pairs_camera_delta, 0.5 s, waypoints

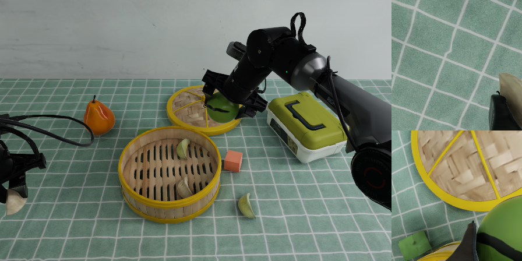R 64 -57 655, -27 37 89, 89 46 8, 72. L -326 111 505, -8 65 76, 93 -23 29, 24. Camera 513, 1 -74 -68

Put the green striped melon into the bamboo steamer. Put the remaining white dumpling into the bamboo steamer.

R: position x=+2 y=-4 z=-3 rotation rx=+0.0 ry=-0.2 rz=+0.0 grip=-6 | L: position x=+0 y=-7 z=-3 rotation rx=+0.7 ry=+0.3 rz=+0.0 grip=-6
